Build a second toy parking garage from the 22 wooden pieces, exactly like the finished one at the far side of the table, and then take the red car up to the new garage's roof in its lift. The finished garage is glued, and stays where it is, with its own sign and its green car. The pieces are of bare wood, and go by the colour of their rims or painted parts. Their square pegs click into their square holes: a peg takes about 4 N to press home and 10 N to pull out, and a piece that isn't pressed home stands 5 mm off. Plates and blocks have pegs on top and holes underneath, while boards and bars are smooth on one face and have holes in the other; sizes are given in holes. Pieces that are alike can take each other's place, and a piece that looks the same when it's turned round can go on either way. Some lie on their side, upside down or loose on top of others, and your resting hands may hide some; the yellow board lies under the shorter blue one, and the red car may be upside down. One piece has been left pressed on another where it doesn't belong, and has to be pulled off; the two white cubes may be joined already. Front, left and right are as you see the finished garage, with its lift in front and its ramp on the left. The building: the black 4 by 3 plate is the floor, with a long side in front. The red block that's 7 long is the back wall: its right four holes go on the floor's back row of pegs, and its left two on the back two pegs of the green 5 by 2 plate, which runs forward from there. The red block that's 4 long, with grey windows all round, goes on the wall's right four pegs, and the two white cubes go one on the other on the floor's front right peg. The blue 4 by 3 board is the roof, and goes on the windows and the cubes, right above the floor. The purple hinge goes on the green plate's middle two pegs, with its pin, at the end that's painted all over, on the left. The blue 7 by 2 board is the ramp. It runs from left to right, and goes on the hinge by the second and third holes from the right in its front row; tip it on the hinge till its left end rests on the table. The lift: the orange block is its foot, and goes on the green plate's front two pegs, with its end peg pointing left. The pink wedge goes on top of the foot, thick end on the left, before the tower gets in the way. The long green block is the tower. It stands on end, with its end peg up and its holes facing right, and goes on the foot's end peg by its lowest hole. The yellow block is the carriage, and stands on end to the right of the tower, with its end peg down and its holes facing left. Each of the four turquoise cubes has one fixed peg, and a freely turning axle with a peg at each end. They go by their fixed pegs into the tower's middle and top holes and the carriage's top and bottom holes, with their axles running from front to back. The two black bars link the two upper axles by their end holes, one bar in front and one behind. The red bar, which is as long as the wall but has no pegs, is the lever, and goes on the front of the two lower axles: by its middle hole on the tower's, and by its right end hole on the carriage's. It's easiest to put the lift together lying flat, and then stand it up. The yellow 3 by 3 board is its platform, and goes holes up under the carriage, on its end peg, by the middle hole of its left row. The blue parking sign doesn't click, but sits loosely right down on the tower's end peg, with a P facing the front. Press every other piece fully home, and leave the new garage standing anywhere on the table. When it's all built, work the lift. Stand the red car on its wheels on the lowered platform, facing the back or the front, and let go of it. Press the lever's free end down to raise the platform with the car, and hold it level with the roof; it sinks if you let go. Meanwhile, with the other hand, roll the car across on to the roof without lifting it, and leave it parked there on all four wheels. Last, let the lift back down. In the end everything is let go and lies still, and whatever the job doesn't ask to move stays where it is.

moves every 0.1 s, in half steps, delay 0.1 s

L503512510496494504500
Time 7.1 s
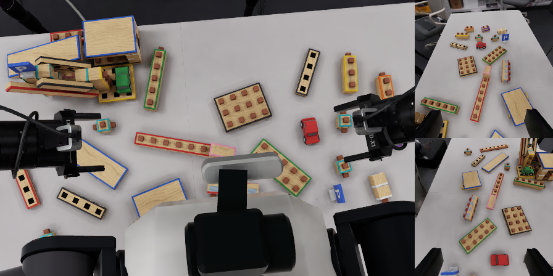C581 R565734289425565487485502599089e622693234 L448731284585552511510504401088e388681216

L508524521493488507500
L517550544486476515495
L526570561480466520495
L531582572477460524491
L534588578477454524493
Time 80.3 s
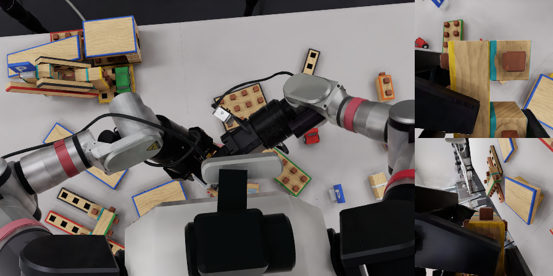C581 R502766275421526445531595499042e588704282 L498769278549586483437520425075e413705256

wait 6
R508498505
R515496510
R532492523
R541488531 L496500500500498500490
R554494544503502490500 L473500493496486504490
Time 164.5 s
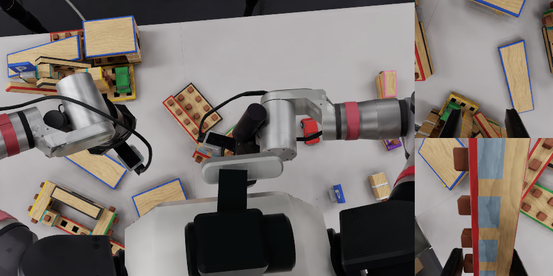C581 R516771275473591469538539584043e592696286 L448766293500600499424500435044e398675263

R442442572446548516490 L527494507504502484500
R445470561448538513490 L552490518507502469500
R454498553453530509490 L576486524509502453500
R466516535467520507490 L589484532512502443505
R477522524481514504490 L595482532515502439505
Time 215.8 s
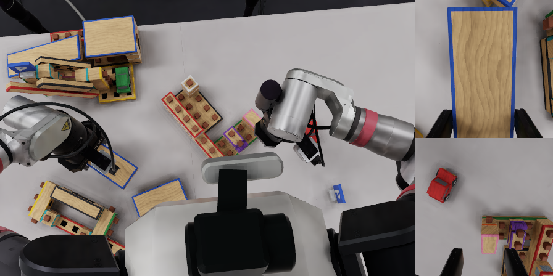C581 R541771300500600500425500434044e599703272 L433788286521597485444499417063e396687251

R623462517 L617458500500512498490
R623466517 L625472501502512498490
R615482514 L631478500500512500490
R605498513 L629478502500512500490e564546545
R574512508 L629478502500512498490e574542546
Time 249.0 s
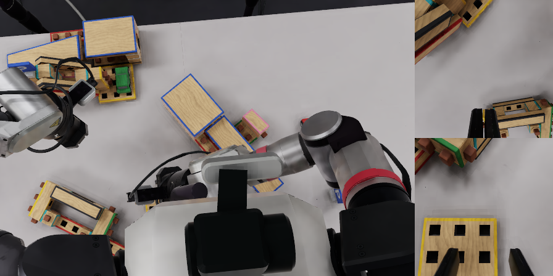C581 R471800261450586494486499599053e556713279 L421766296500600500580500441000e390665255

hold
hold
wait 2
R500502496
R500504496
R500504498
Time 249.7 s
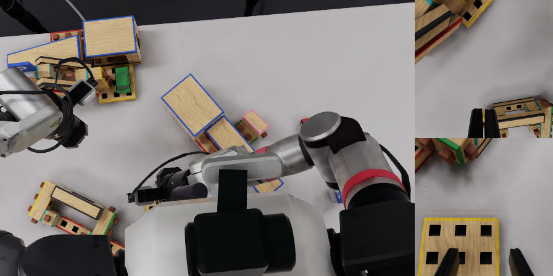C581 R471800261450586493486499599053e555713278 L421766296500600500580500441000e390665255

R500504500
R500504500
R500506500
R500506500
R500504500
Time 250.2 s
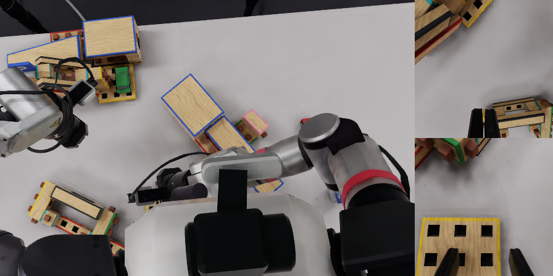C581 R471802260450586493486500599053e555714278 L421766296500600500580500441000e390665255

R500504500
R500504500e505508490
Re505508490
hold
hold
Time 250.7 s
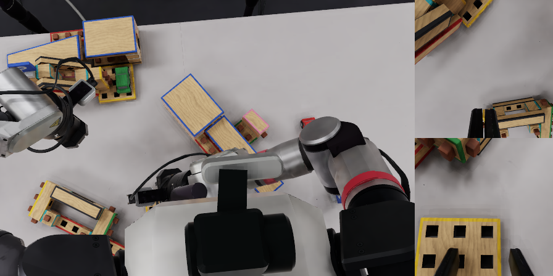C581 R471802260450586493485499599053e555715276 L421766296500600500580500441000e390665255

hold
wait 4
R500500500498500500460
R500500500498500500460
R500500502502498500461
R500500500500498500461
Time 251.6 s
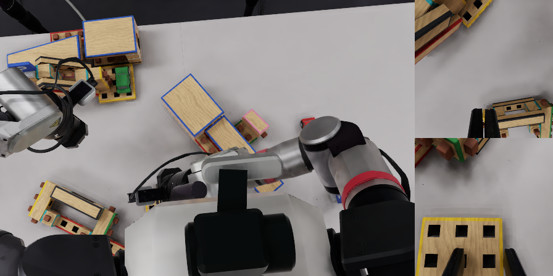C581 R471803260450586493486500599041e555714276 L421766296500600500580500441000e390665255

R500500500500500500461
hold
hold
hold
hold
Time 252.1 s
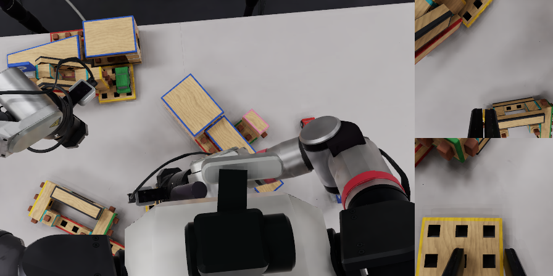C581 R471802260450586493485500599041e556714277 L421766296500600500580500441000e390665255

R500494500
R500486500
R502462502
R504444504500502500490
R509418509500504500490
R513398511500506500490
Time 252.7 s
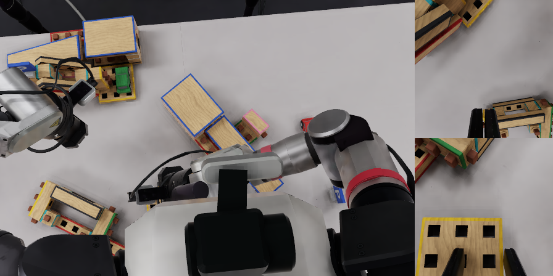C581 R473794261451587494486500599041e559712280 L421766296500600500580500441000e390665255

R516384516500508500490
R520378516498508500490
R522376518498508502490
R524376519500508502490
R535396526500512500490
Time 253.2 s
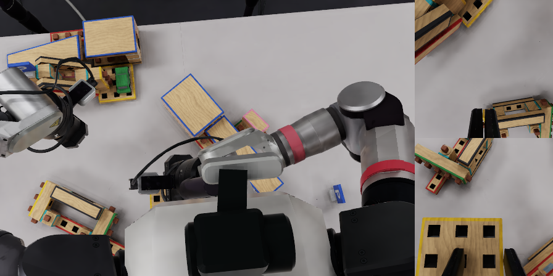C581 R479764265452588497495501600041e569702290 L421766296500600500580500441000e390665255

R547414535500516498490
R566446555500524496490
R577470569500530498490
R584490581500536498490
R579494587500538498490
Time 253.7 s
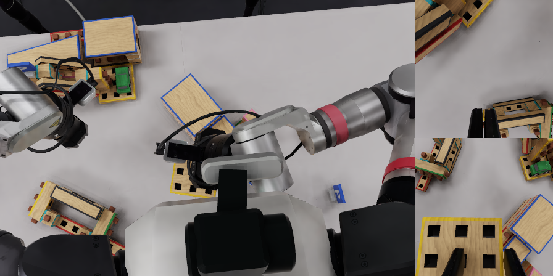C581 R493749278454589506513500599041e582691294 L421766296500600500580500441000e390665255

R570496598500540500490
R559496603500540502490
R548498612500540500490
R538496617502538502490
R524506613502534504490
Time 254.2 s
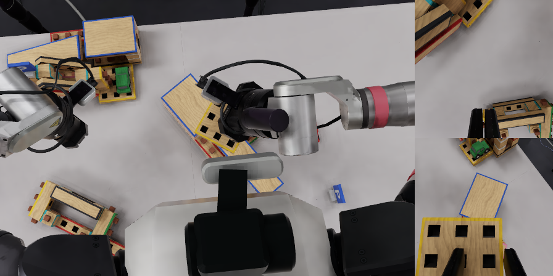C581 R511748307461589524550499586041e598683290 L421766296500600500580500441000e390665255

R517518606502532504490
R507548583502524504490
R503574565502518504490
R504604541500514502490
R501618530500510500490
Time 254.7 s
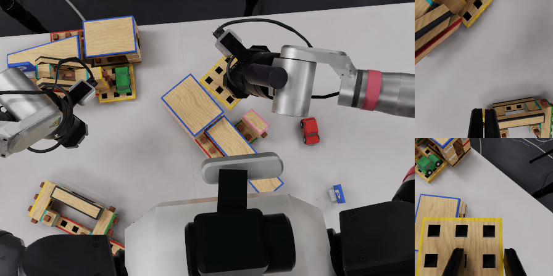C581 R515758329465587534569500573041e596686290 L421766296500600500580500441000e390665255

R499624524500508500490
R499620526500508502490
R500608522500506502490
R500594518500506502490
R497566510
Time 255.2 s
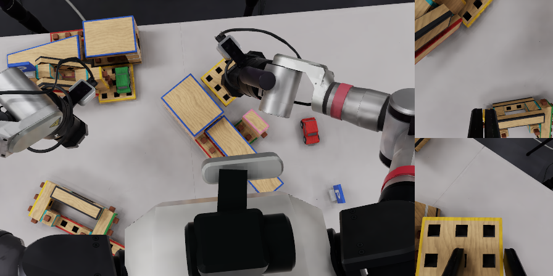C581 R516790338467586538575500567041e584702286 L421766296500600500580500441000e390665255

R498546504
R496526502
R496514500
R494504497
R494500497
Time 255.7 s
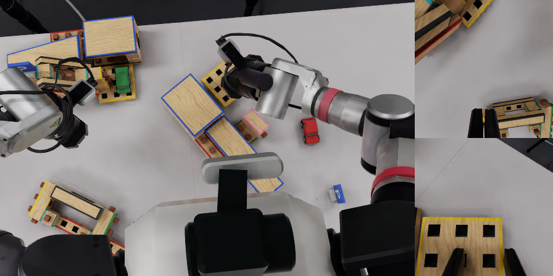C581 R516799339467587538575500566041e577706284 L421766296500600500580500441000e390665255

R494498497
R496500500
R496500500
R494498499
R494498497
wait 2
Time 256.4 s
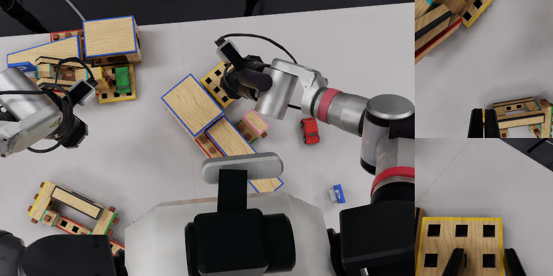C581 R516799339467586538575500566041e577706284 L421766296500600500580500441000e390665255

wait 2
R493502493
R488504485
R486508482500502500490
R491510487
R495510493
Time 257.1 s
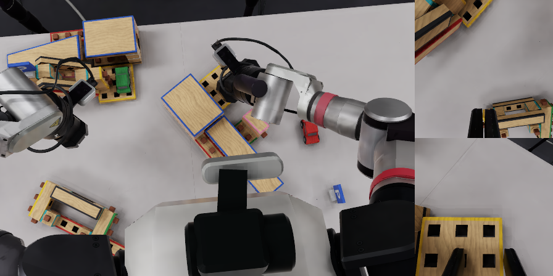C581 R513800336467586538576500565041e576707283 L421766296500600500580500441000e390665255

R502510498
R502506500
R500506498
R500506498
R500504498
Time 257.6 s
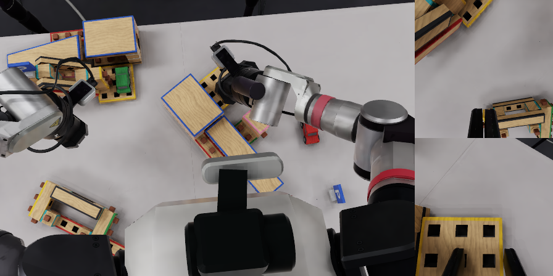C581 R513802336467586538576500565041e575708282 L421766296500600500580500441000e390665255

R502502498
hold
R502502498
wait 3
R502502500500500500514 L503492488498498500500
L505486476496498502500
L507486454494496503514
R500500500500500500491 L510488441491494505514
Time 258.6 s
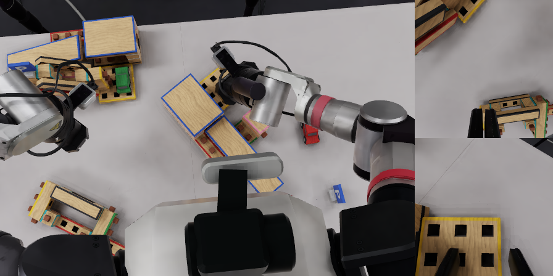C581 R513802336467586538576500565052e575709282 L422764292499600498581499442002e390664254

R500498500500500500490 L512502425487494507526
R500496500500500500494 L512512423487494507517
R500484500 L513522419487494507525
R500474500 L514526421487494505518
R498462502 L516528421487494505526
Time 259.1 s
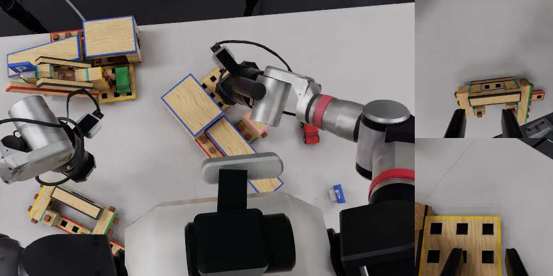C581 R513801336467587538576500565044e576708282 L425766276494599489585499447036e389664251

R498456502 L514526421489494507518
R495462506 L515526419487494507525e502538484
R497472506 L514528421487494507517e502542482
R498484504 L516534423489492507519
R498494504 L516540421489494507512
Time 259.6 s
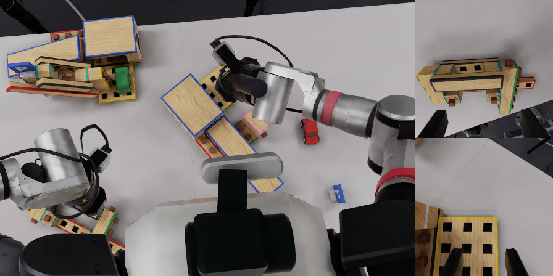C581 R513793335467587538576500565044e581705284 L429773256489597478588499453076e389673249

R498496502 L514548429489496505506
R498496504 L511552439489494505500
R498496504 L507544456493496505500
R500498504 L505532470496498504500
L501516486
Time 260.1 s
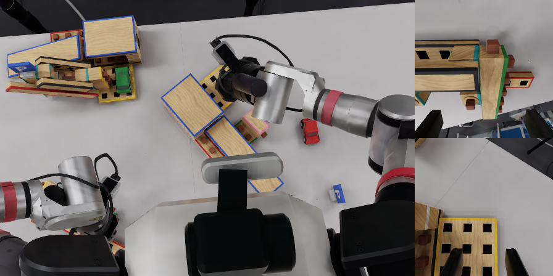C581 R513792336467586538576500565044e581705284 L432785239486594470590500457087e393685246

L498504496
hold
hold
L498506500
L496510500
L496518496
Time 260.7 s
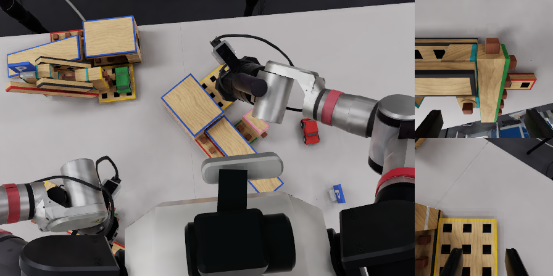C581 R513792336467586538576500565044e581705284 L432787238485594469591500458087e394687246

L495524493
L495528491
L495530489
L495530489
L495528489
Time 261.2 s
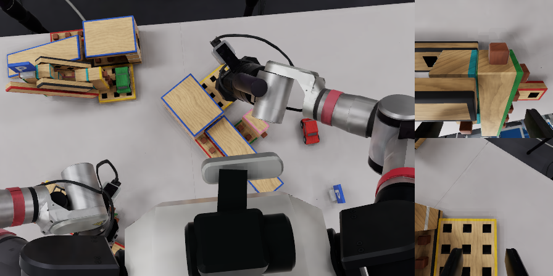C581 R513792336467586538576500565044e581705284 L431793237485594469591500458087e395690245

L497518492
L499512494e501510486
L500506498500500498460e499506488
L500502498500500500460
L498500500500500500460
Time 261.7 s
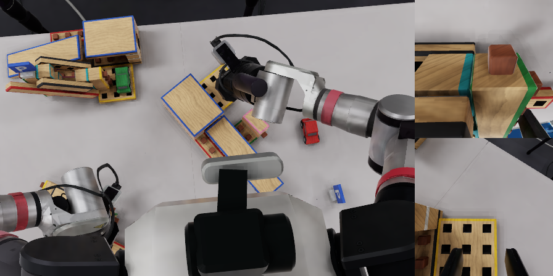C581 R513792336467586538576500565044e581705284 L430798235486594469591500458074e396693243

L498500500500500500460
L500500500500500500460
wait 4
R513494493496500500500 L500492500
R525490489490500499500 L500484500
R553484475480498498486 L500468504
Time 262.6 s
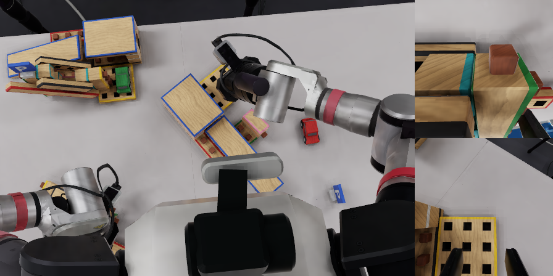C581 R513792335467587537576501565044e582704284 L430797235486594469591500458074e396693243

R574476464472496497486 L501454506
R597474456466496496479 L510440517504500496490
R606476449462496496485 L522432524509502491490
R612484448460496494482 L534424540513504487490
R612490448458496494489 L541418549514504485490
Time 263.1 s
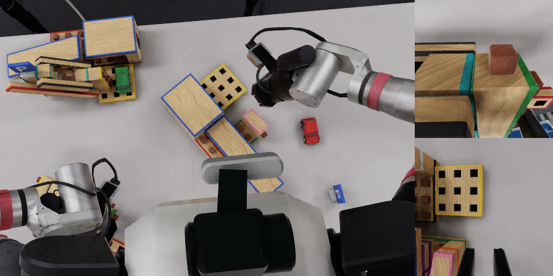C581 R536786324469595508574519565014e597691287 L433783239489596472590498457074e391683243

R604498453462498494491 L548420557516506482490
R593502460466498494500 L550424562518506482490e488462499
R562504468476498495500 L557432564520506478490e492474499
R542504480486500497500 L561438565522506478490
R519502488492500499500 L569448568525508476490
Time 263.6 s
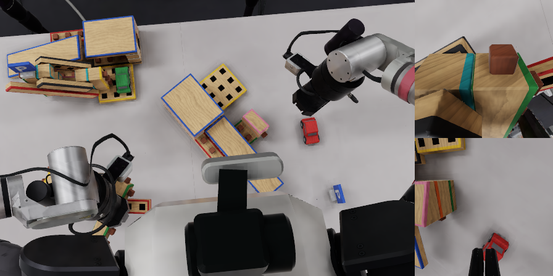C581 R558785314473594481573533560000e603686285 L447764253505599488587490452074e388674245

R509502495 L575458572527508475490
L581468571529508475490
R498500496 L585474569529510475490
R498500496 L591478566529510473490
R498500496 L592480564531508475490e522562500
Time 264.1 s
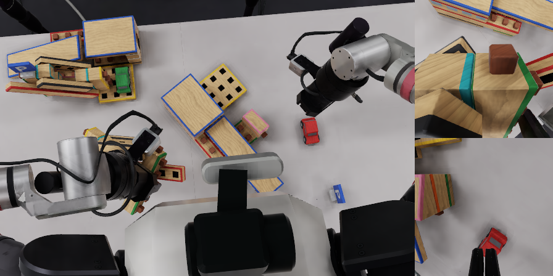C581 R560785314474594479574534558000e603686285 L467755271527596511580484442074e391677248

L595480556531508475490e529576495
L597478551531506475490
L600478547531506475490
L602478541531508475490
L605484533531508477490
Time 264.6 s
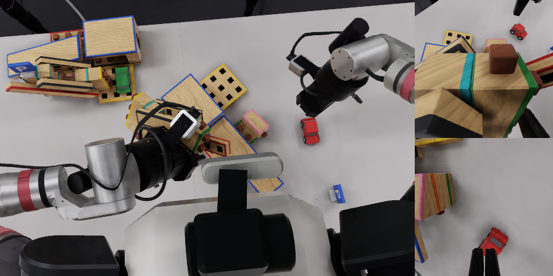C581 R560785313473594478574534558000e603686285 L491750286547581535573486433074e400695248

L605486529531506477490e568590467
L604500523529506477490e576592448
L602510523529504477490
L598528521528504481490
L595540518526502481490e642578354
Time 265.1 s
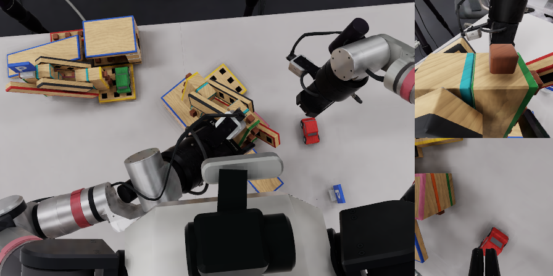C581 R560785313473594478574534558000e603686285 L516750293562560550567492426074e416714240

L583558515520496480490e631546389
L577564512520498482490
L559560510517500488490
L544554507513500491490
L520542504509500495490
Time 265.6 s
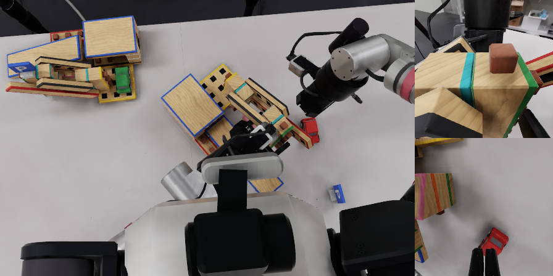C581 R560785313473594478574534558000e603686285 L538765296571538560565499424074e445726218

L504530500
L500516502
L500506504
L502496504
L504494504
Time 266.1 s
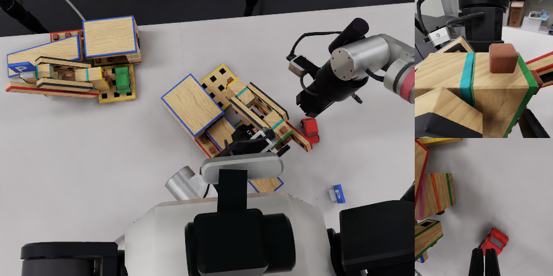C581 R560785313473594478574534558000e603686285 L538773296571536560565500424074e448726219

L504492504
L504492504
L504490504
L504490504
L504492502
L502496502
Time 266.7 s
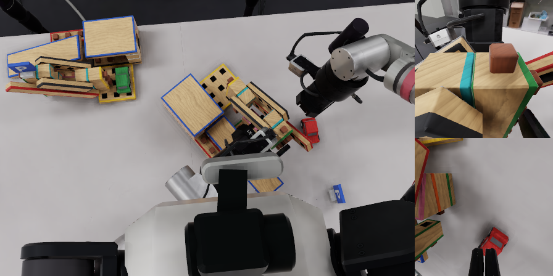C581 R560785313473594478574534558000e603686285 L539772296571535560565500424074e448726219

hold
hold
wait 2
L500508500
L500516500
L498528500
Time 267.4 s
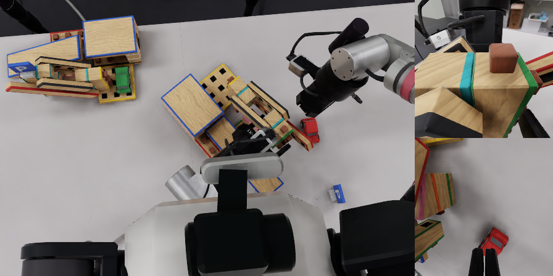C581 R560785313473594478574534558000e603686285 L539773296572535561565500424074e448726220

L496534500498500498490
L496532498
L498526496
L500512496
L500504498
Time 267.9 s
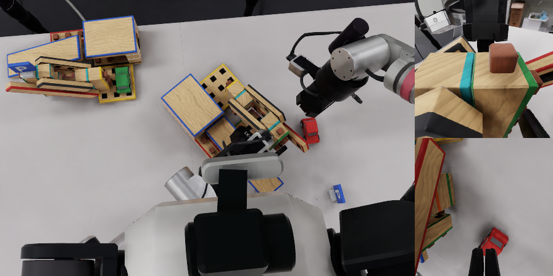C581 R560785313473594478574534558000e603686285 L538780296572534561565500424074e449726222

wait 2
L500502496
L498504496
L498504496
L498506496
L498506498
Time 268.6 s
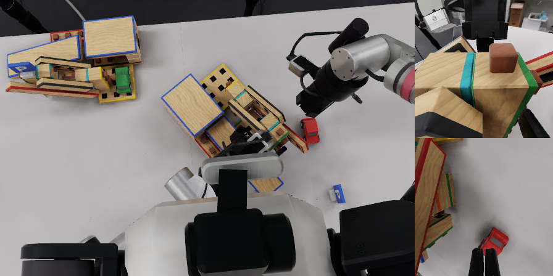C581 R560785313473594478574534558000e603686285 L538780296572534561565499424074e449726222

L500506498
hold
L500502500
L500502500
L500504500
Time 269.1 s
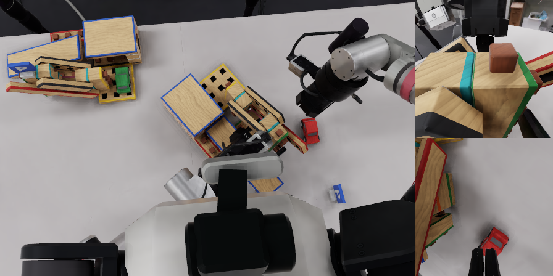C581 R560785313473594478574534558000e603686285 L538781296572534560565499424074e449726222

L500504500
L500504500
L500506498
L500506498
L500500500
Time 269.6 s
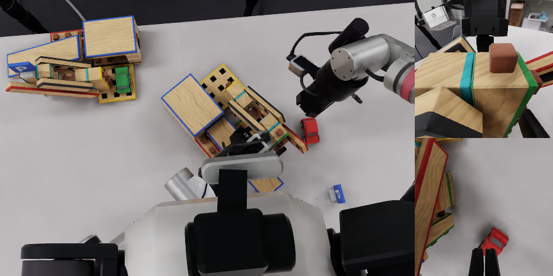C581 R560785313473594478574534558000e603686285 L538781296572534561565499424074e450726222

hold
hold
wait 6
L498500500
L498500502
L498500502
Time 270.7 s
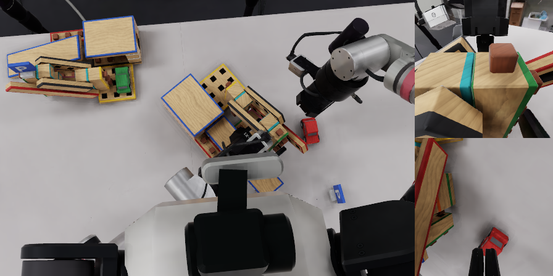C581 R560785313473594478574534558000e603686285 L538781296572534560565499424074e449726222

L498500504
L496500504
L496500504
L496500504
L495500506
L495500508
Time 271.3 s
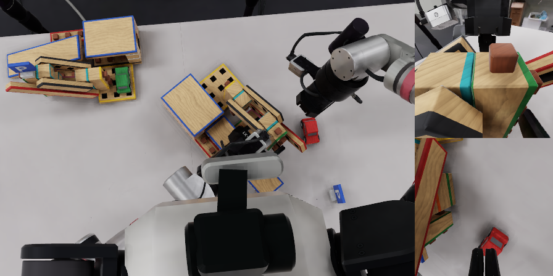C581 R560785313473594478574534558000e603686285 L537781297572534560565499424074e449726223

L495500508
L495502506
L495500506
L495500506
L496500504
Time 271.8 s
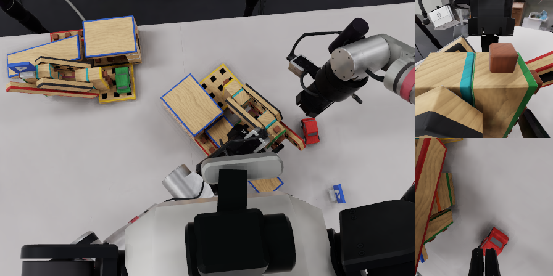C581 R560785313473594478574534558000e603686285 L536781298572534560564499424074e448726224

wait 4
L500500502
hold
hold
hold
L500500500
L500500500500500500514
L500500500500500500514
L500500500500500500512
hold
